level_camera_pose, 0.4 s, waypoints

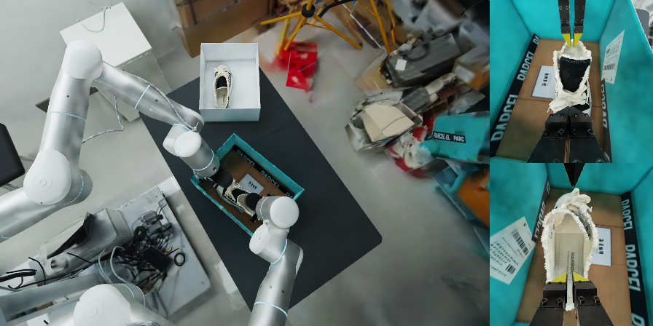R 54 1228 127, -21 97 14, 57 1 82, 5. L -85 1203 229, 28 94 -19, -57 0 -82, 0. Camera 1309, 0 96 26, 100 0 0
R513807282479597514557501582005 L479801307528594481443500418000

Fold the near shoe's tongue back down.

R518796279472594519557500582004 L481793306528594481443500418000
